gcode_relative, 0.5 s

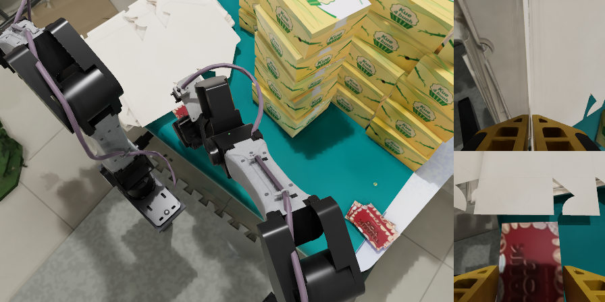R 168 229 118, 10 69 -71, 99 -17 -2, 46. L 84 451 91, 51 -9 -85, 84 -16 52, 1. Camera -65 -103 879, 28 28 -92, 70 -71 0

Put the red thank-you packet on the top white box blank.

T1 G91 G1 X-4.8 Y24.4 Z-3.6 A-0.7 B0.0 C1.5 S39.6
T2 G91 G1 X15.4 Y-16.4 Z-3.9 A0.1 B5.1 C-6.9 S0.0
